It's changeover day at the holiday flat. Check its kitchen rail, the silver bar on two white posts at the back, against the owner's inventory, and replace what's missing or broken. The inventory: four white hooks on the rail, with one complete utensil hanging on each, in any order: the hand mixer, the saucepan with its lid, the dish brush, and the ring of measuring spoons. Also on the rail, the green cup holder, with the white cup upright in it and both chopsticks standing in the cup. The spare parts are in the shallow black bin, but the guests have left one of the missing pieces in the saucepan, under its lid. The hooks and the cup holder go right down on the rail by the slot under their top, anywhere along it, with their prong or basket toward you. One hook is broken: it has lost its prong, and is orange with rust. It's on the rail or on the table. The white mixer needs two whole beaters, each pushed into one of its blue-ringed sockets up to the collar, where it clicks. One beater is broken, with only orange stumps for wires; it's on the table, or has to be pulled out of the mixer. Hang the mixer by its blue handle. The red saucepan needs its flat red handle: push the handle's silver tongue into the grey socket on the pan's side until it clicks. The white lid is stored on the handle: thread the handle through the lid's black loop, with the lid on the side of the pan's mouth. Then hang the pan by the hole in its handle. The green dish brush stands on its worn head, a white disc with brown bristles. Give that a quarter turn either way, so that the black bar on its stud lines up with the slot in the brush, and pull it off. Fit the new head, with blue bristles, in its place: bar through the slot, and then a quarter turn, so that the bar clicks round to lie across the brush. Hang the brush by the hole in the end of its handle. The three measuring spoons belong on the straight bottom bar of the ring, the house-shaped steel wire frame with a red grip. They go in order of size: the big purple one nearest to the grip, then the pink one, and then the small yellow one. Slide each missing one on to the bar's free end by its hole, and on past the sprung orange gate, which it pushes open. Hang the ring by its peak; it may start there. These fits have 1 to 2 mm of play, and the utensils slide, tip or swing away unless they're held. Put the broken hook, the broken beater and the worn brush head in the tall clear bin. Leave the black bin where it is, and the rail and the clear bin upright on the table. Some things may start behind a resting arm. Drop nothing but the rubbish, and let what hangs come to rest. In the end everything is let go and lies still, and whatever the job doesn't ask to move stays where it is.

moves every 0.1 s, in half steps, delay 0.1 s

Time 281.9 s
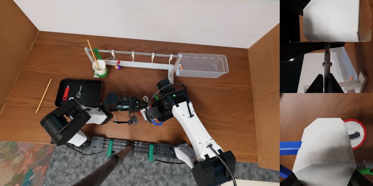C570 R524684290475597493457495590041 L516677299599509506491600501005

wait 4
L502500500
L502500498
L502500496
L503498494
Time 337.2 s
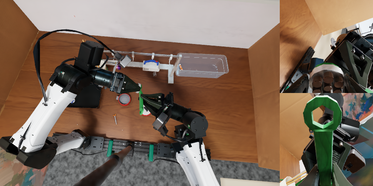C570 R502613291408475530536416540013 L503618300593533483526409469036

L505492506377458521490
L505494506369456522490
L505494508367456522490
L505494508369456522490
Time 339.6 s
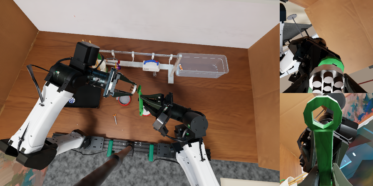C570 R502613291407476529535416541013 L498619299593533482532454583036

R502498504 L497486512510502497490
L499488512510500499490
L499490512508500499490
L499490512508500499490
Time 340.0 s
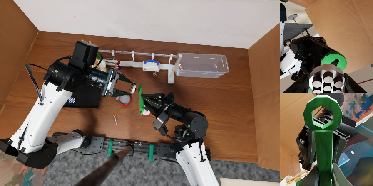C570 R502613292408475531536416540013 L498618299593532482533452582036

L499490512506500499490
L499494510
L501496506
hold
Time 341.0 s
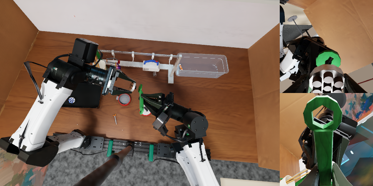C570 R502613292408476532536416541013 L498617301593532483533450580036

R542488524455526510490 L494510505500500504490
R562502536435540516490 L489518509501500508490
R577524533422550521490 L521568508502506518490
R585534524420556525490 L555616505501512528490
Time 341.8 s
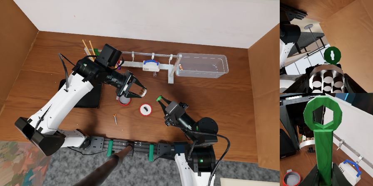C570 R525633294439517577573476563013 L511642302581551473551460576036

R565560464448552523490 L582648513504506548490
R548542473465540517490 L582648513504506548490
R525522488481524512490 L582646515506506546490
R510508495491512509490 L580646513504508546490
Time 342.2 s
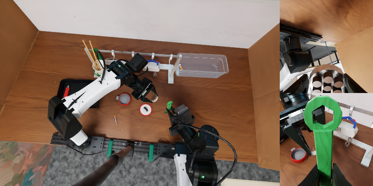C570 R534645288456534583588497547013 L525666303564569467565475572036

R504500500497506506490 L582644513504508546490
R500498498499502506490 L579646511506508546490
R498498496 L573638509506508542490
R496498496 L565630508508508539490
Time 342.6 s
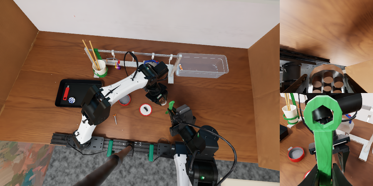C570 R535645289459535584590498544013 L541692306542582462574493566036

R496498496 L538622502505504530490
R493498495 L516622497504502524490
R493498495 L499596492502498518490
R493500495 L497574494503498512490
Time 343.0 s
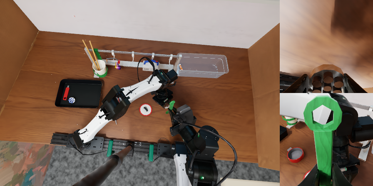C570 R535645288459534584590499544013 L544708306533586461576500565036

R494500499 L500546500503498506490
R496500498 L496536502500496504490
L494532501501496506490
L491530493499498508490
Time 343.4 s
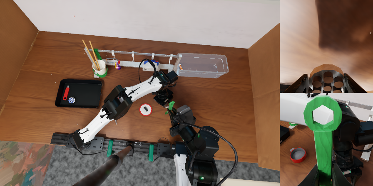C570 R535645288458534584589501545013 L546709308536586464576495565036

L487532487497498510490
L487530489497498510490
L487530487497498510490
L487530487497498510490
L489528489497498510490
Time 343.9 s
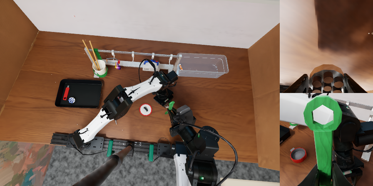C570 R535645288457534584589501545013 L545711308535586464576497565036

L491520495499498506490
L496510498
hold
L502496500
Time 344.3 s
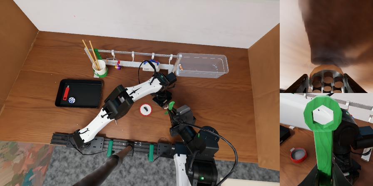C570 R535645288457534584589501545013 L544714307533587463575500566036

L502496500
L502496500
hold
L502496500
L502496500
L502496500
L502496500
hold
L502496500500500500520
L502498500500500500520
L502496500500500500517
hold
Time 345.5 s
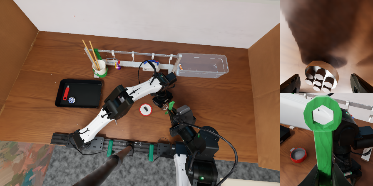C570 R535645288457534584589501545013 L544714307533587463575500566055

hold
L504496502
L504496502
L504498502
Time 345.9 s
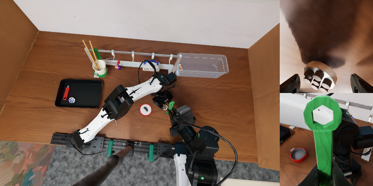C570 R535645288457534584589501545013 L544713308533587464575499566055

L505464510505500493500
L508428521509500489500
L491406531509500491500
L474394543513502491500
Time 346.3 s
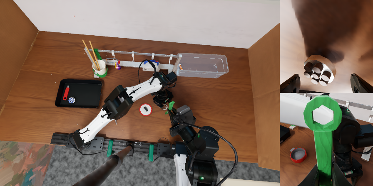C570 R535645288457534584589501545013 L544709307532587463575501566055

L421416537520506496500
L375438538526508502500
L334454529529510509500
L324468526533514513500
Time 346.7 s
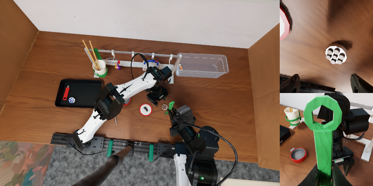C570 R535645288457534584589501545013 L528701310529590468576499565055

L319476523534518515500
L317480521534520517500
L317482521534522517500
L315484521534522517500
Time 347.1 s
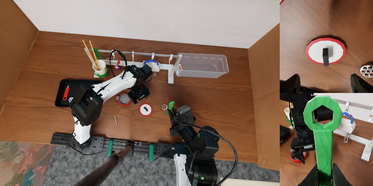C570 R535645288457534584589501545013 L500698312519596478580498560055

L315486517534522519500
L312488513534524519500
L312490509534524519500
L312490507532526521500
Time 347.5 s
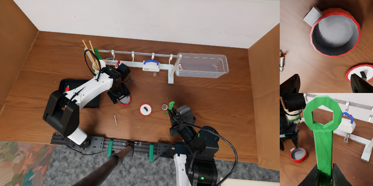C570 R535645288457534584589501545013 L471695314511599492583495555055

L311492501530526521500
L313494497530528523500
L312498489528528523500
L316500483526530526500
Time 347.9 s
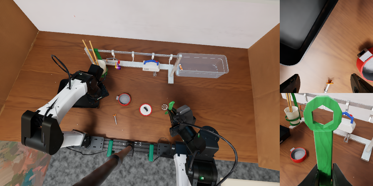C570 R535645288457534584589501545013 L441693316504600508586493550055

L317504479524532526500
L321506476523534526500
L337512475518534524500
L355518475514536523500
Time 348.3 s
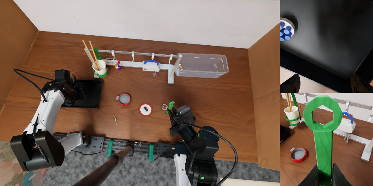C570 R535645288457534584589501545013 L407693315492597525589496545055

L412536482505534516500
L461552492501530508500
L497548490496522500500
L504534484494512497500
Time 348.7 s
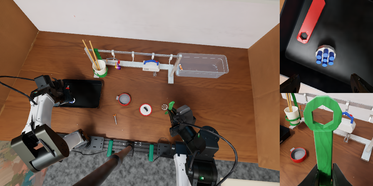C570 R535645288457534584589501545013 L398697316489595528593500536055

L505518486498508498500
L503514488
L503514486
L503514486
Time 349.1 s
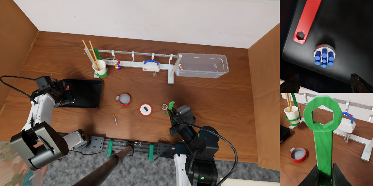C570 R535645288457534584589501545013 L399699315491596528594500533055

L503510490
L502504496
hold
hold
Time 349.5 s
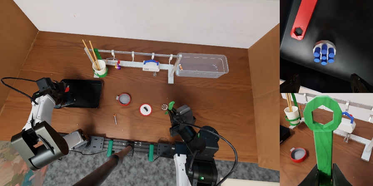C570 R535645288457534584589501545013 L399700314491596527595499532055

hold
hold
hold
hold
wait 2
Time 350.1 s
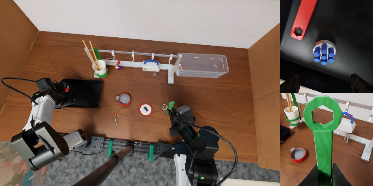C570 R535645288457534584589501545013 L399700314491596528595499532055

hold
L495518507500502498500
L491536513500506498500
L493558513498508496500
L499572510493508495500
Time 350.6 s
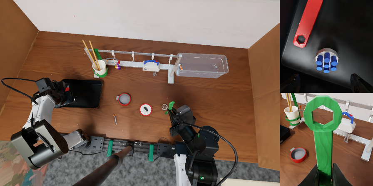C570 R535645288457534584589501545013 L397703317490595531595499531055

L507562507491508495500
L511550505491508495500
L508540503494506497500
L502536502496502496500
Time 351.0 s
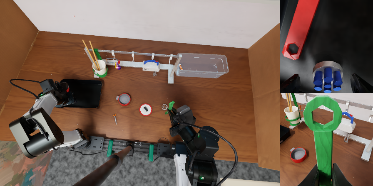C570 R535645288457534584589501545013 L396711319492595530596499529055

L504528498494502497500
L508520495494502497500
L508514495
L508514495
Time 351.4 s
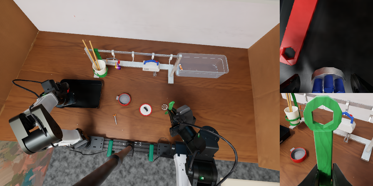C570 R535645288457534584589501545013 L396712319492595530596499529055

L508512497
L506512497
L506510497
L504506500
hold
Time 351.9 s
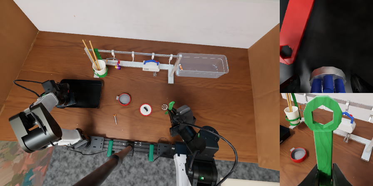C570 R535645288457534584589501545013 L396714318493596528596498529055

hold
hold
hold
L500500502500500500460
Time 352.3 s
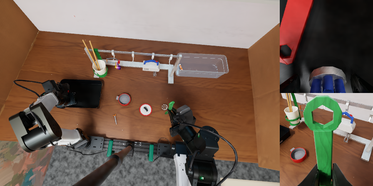C570 R535645288457534584589501545013 L396714318493596528596498529055

L500500502500500500460
L500498502500500500466
L500498502500500500466
L500498502500500500466
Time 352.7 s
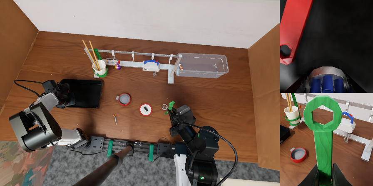C570 R535645288457534584589501545013 L397714318493596528596498529036

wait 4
R488508519504490496490 L491456513506500503490
R475518538507480493490 L484412526513500507490
R459504556527466483490 L495376529519506508490
R450490569542456476490 L505354534523512508490
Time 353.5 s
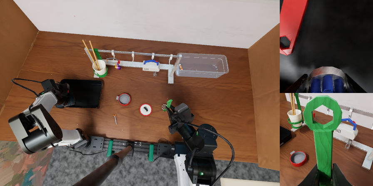C570 R531642296450524583584489553013 L398704318494596527596498528036

R433478556560448470490 L556362515524536496490
R419482542567442468490 L595372503529558487490
R413492514571440465490 L626374496534574479490
R414500500573442463490 L641372499538584474490
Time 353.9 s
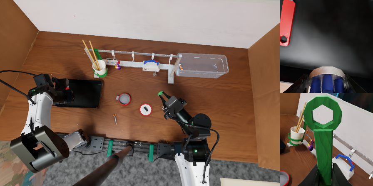C570 R521635305434501575567456560013 L411688315508594532599489506036

R415504476579446465490 L646376498539588470490
R420502459583450466490 L650382494537588466490
R430508442582456470490 L652386490535588465490
R440510437580462473490 L652386488535586463490
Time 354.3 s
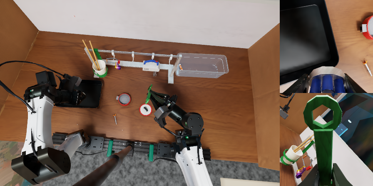C570 R509629300416480551544419540013 L435672311539587530588473461036

R455514446562472478490 L651382486537586460490
R466512459547480482490 L651382484534584459490
R480512476527488487490 L651378482534584457490
R489510489513492493490 L651374478532582457490
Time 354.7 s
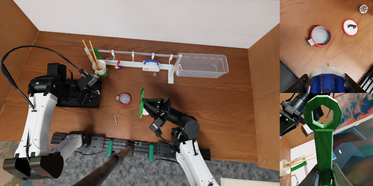C570 R503629292409474533533407517013 L459656307565574515555467423036

R494512497504496496490 L648370474532582455490
R494512499 L646370472530582455490
R494510501 L630390474526568459490
R496508500 L616408475523556464490
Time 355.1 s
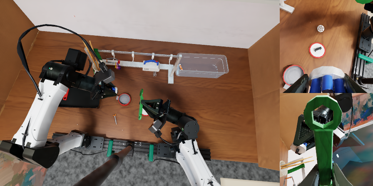C570 R503629291409474532531406514013 L483638304580560491510472404036

R496508500 L588442478516534474490
R498506500 L571466483510518481490
R498504500 L539480488501506490490
L515488491493500495490
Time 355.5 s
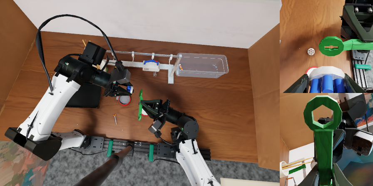C570 R502630291408475531531406515013 L497633301583553483491482402036

L502492496494498497490
L500492496496498496490
L500492496
L500492496
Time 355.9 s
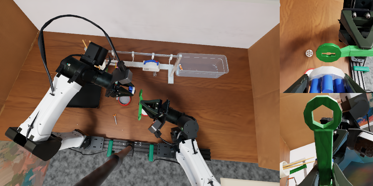C570 R502630291408475531530406516013 L497633301583553482493479402036

L500492496
L500494496
L500494496
L498496498
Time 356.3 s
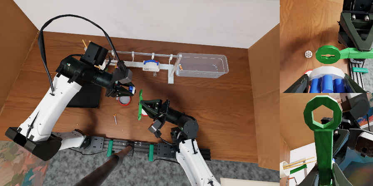C570 R502630291408475531530406516013 L497632301584552482492478403036

hold
hold
hold
hold
hold
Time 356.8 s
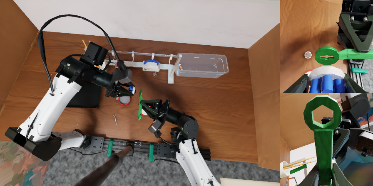C570 R502630291408475531530406516013 L497632300584551482492478403036

hold
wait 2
L508504497500504498490
L514506497498506498490
L518508498498506498490
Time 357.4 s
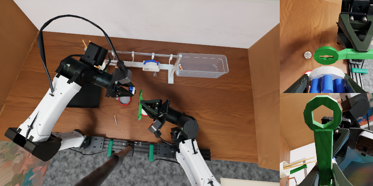C570 R502630291408475531530406516013 L498632300584551481491479403036

L524510498496508498490
L520512500496506498490
L514514505494504501490
L509514505494502503490
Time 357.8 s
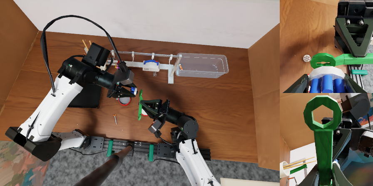C570 R502630291408475531530406516013 L499631299584550480488480403036

L509514505494502503490
L509512505494502503490
L509512505494500503490
L506510503
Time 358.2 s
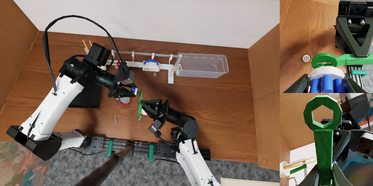C570 R502630291408475531530406516013 L500633300584550478488478403036

L502504502
hold
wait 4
L504502500
L510504499
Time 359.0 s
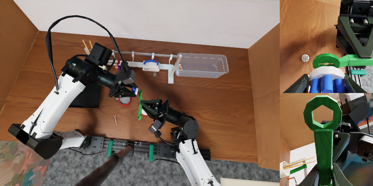C570 R502630291408475531530406516013 L501633300584549478488478403036

L508504499
hold
hold
hold
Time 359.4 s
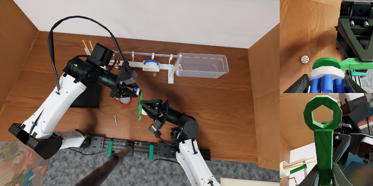C570 R502630291408475531530406516013 L501633300584549478488477403036

L500502500
L502504500
L504504500
L506504499
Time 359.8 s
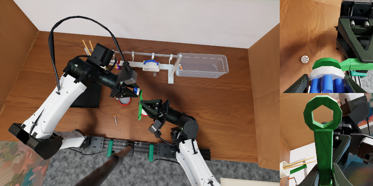C570 R502630291408475531530406516013 L502633300584549478488477403036

L506502499
L506502499
hold
hold
